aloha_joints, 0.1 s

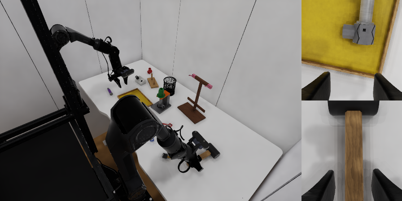R joints -8 88 -20 11 -11 -10, 287 -350 52, 59 -10 -80, -17 -99 0, 36. L joints -7 87 -51 -10 49 84, 278 240 104, 9 -15 -98, -99 -9 -8, 40. Camera -83 -512 696, 46 59 -67, 79 -61 0
[-0.120, 1.521, -0.882, -0.170, 0.857, 1.458, 0.40, -0.141, 1.531, -0.343, 0.190, -0.196, -0.171, 0.36]

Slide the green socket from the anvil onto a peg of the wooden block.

[-0.174, 1.539, -0.914, -0.224, 0.843, 1.365, 0.39, -0.137, 1.508, -0.331, 0.262, -0.167, -0.238, 0.37]
